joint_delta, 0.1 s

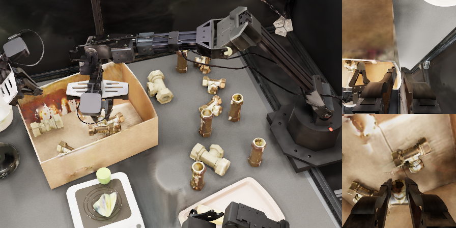R joints -21 44 -35 8 81 -98, 173 54 67, -16 5 -99, -26 -97 -1, 18. L joints 61 -6 43 122 -36 -86, 271 194 123, 14 -67 -73, 98 19 1, 6. Camera -609 108 1022, 61 -19 -77, -29 -96 0

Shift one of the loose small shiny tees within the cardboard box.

R508477571499498308482 L502507501512499501494
